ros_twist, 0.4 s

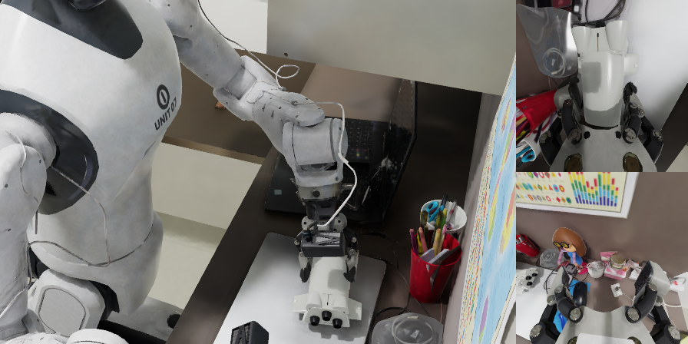R 459 -347 276, 94 25 -25, 25 -97 1, 120. L 399 53 89, 28 -43 -86, -96 -18 -22, 74. Camera 536 -710 967, -26 72 -64, 94 34 0

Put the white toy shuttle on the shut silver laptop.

right_twist: {linear: {x: 0.000, y: 0.000, z: 0.000}, angular: {x: 0.00, y: 0.00, z: 0.00}}
right_gripper: {position: 0.120}
left_twist: {linear: {x: 0.010, y: -0.021, z: -0.052}, angular: {x: 0.00, y: 0.02, z: 0.02}}
left_gripper: {position: 0.034}
